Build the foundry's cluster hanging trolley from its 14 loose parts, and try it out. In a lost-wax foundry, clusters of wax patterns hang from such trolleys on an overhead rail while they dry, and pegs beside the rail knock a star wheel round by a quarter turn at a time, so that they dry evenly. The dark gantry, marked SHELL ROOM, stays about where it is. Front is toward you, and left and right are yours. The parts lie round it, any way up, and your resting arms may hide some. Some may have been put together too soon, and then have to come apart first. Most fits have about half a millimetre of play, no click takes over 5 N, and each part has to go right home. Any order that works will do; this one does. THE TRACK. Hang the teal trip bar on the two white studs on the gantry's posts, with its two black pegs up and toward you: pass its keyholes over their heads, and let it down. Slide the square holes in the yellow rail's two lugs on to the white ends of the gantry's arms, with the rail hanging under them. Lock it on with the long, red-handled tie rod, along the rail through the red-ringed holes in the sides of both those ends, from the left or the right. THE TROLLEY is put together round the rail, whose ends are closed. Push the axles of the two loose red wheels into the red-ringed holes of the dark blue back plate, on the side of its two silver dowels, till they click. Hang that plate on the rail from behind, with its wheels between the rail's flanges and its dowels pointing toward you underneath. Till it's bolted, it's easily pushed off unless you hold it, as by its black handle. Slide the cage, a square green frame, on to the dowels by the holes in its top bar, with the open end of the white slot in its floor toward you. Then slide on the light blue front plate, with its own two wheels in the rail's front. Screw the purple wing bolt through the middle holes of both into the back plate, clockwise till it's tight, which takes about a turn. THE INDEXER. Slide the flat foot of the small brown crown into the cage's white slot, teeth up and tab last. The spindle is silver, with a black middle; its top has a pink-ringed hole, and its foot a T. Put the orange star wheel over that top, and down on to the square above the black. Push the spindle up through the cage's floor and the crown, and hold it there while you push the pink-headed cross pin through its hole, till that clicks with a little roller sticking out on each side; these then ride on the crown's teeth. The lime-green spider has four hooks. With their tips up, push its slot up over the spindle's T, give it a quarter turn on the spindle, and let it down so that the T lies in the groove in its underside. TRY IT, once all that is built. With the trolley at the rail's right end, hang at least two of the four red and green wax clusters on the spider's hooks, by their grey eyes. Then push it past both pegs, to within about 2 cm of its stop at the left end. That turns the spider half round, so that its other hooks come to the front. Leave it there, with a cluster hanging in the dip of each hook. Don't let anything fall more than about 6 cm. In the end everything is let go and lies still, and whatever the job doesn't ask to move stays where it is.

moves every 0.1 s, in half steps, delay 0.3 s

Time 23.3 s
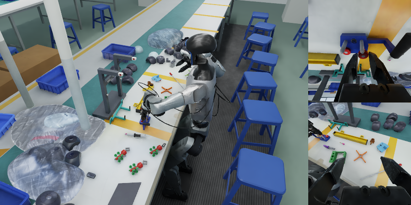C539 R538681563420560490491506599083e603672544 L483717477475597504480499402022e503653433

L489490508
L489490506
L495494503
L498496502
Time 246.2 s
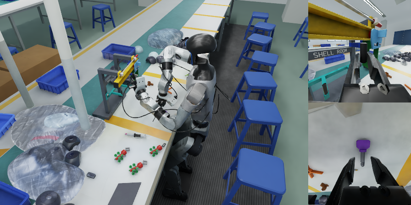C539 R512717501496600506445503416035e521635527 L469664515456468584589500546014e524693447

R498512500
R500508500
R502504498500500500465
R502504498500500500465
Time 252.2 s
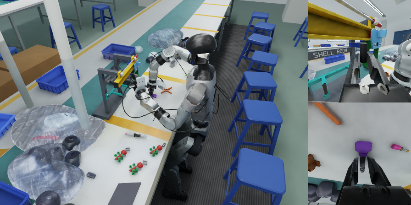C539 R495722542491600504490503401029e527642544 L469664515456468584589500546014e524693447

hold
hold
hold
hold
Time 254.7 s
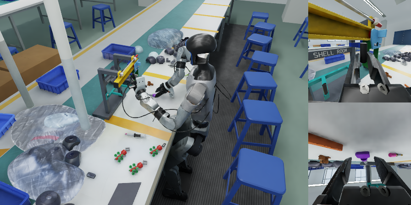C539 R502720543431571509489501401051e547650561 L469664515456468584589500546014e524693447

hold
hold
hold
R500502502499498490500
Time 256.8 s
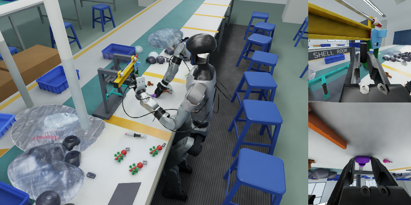C539 R502723542449585490517499401033e545644560 L469664515456468584589500546014e524693447

hold
hold
hold
hold
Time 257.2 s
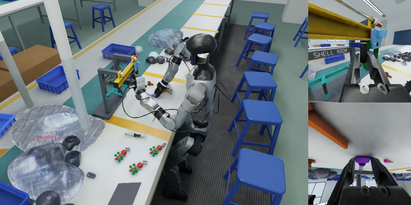C539 R502723542449585491517499401033e545643561 L469664515456468584589500546014e524693447

R500484500
R500470500
R501446490494512499490
R507436479486522498490
R507430463469540493490
R506432446455550491490
R502420434441550489490
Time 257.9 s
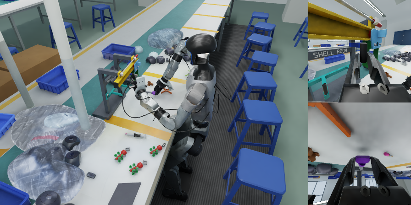C539 R501716543448585492514499401033e548639561 L469664515456468584589500546014e524693447

R496404429433544488490
R490386432430528492490
R488376432432516494490
R488368442437502501490
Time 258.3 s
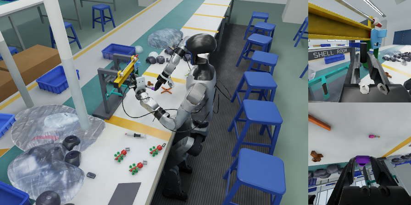C539 R501703535447584485486474404033e554633562 L469664515456468584589500546014e524693447

R485362451441496506490
R485368465450490509490
R483372475458486514490
R473410490470490512490
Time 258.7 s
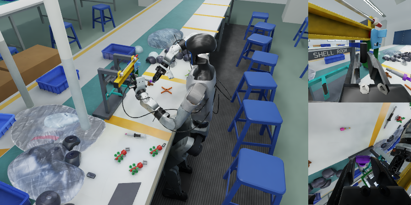C539 R498679525445572458478439424033e561628561 L469664515456468584589500546014e524693447

R464444501481494507490
R470472500492498503490
R482482499493500503490
R492486497493500503490
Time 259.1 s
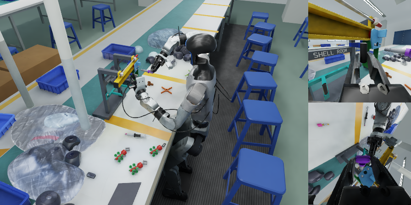C539 R495664523445561444485426434033e562626561 L469664515456468584589500546014e524693447

R495488493
R495488495
R495490495
R497492495
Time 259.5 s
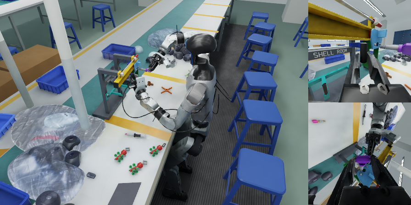C539 R492663524445560442486425436033e559626560 L469664515456468584589500546014e524693447

R499494496
R498496498
hold
hold
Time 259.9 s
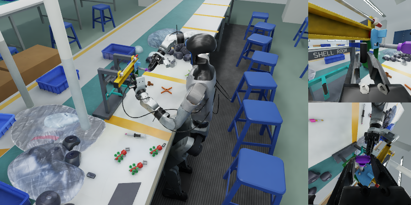C539 R492662524445559441486424437033e559626560 L469664515456468584589500546014e524693447

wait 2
R500500498
R501498496
R499498494
R499498494
R499498494502498500490
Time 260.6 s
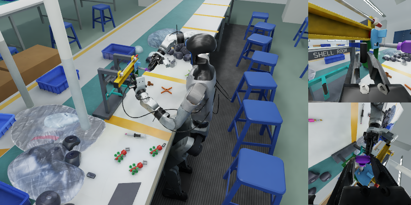C539 R492661523444558441486423437033e559626560 L469664515456468584589500546014e524693447

R499496494
R499498496
R500498500
hold
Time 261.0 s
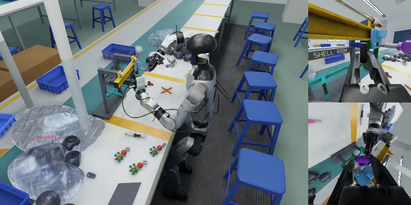C539 R492661522445559441486423437033e558626560 L469664515456468584589500546014e524693447

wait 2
R500496502
R498496502
R498496502
hold
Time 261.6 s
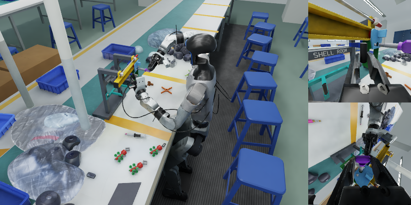C539 R492661522445559440487424437033e558625560 L469664515456468584589500546014e524693447

R498498500
R498498500
hold
hold
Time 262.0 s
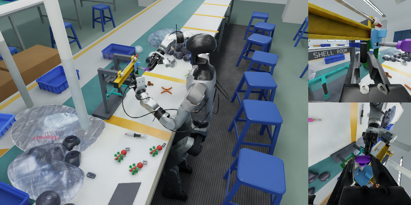C539 R491661523445559441487424436033e558625560 L469664515456468584589500546014e524693447

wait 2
R498498500
R496498501
R494500501
R494500501
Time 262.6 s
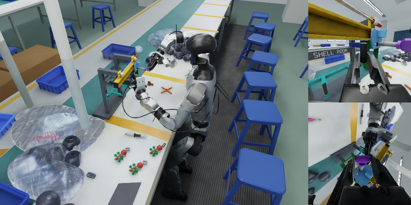C539 R491660523445559441487424437033e558625560 L469664515456468584589500546014e524693447

R494500501
R493502503
R493502505
R491502505
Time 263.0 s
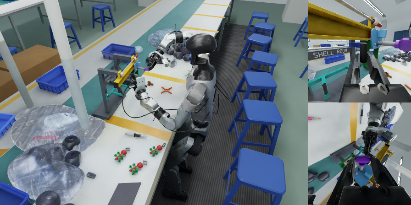C539 R490660522445559441487424436033e557625560 L469664515456468584589500547014e524693447

R491500507
R489500506
R487500508
R500500500500500500490
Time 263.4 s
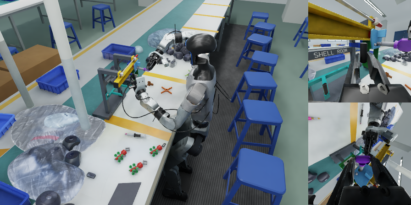C539 R490660522446559440487424436033e556625559 L468664515456468584588500547014e524693447

hold
hold
hold
hold
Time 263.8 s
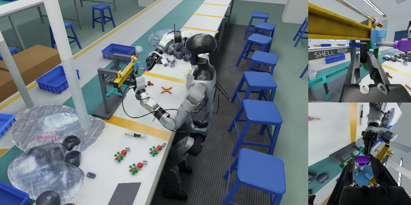C539 R490661522447559439487424436033e555625559 L468664515456468584588500547014e524693447

hold
R500502502
hold
hold
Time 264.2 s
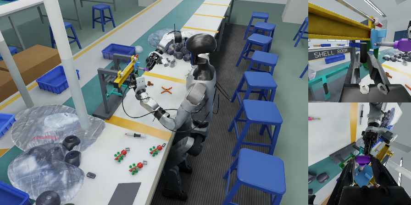C539 R490661522447559440487424436033e555625559 L468664515456468584588500547014e524693447

R499502504
R499502504
R497502504
R497502504
R495502503
R493502505
R491502505
R489502506
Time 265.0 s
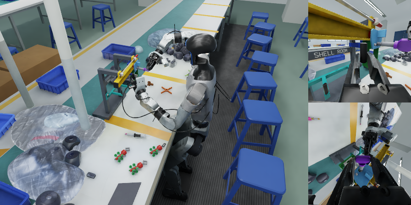C539 R490661522447559439488424437033e555625559 L468664515456468584588500547014e524693447

R500500500500500500490
hold
hold
hold
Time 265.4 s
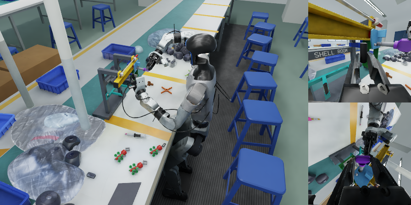C539 R489661522448559438488424437033e555625559 L468664515456468584588500547014e524693447

hold
R502500498
hold
R504500499
R504500499
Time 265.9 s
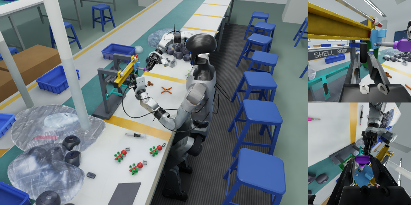C539 R490661522448559439488424437033e555625559 L468664515456468584588500547014e524693447

R504500499
R502502498
hold
hold
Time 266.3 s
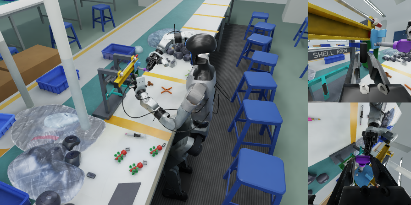C539 R490661522447559439487424437033e555625559 L469664515456468584589501546014e524693447

hold
hold
hold
hold
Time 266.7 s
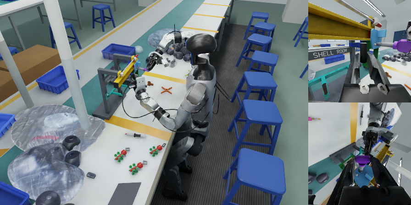C539 R490661522447559439488424437033e555625559 L469664515456468584589501546014e524693447

R504502501
R504502501
R504504501
R499504504
R499504506
R499504506
R499504506
R497502506
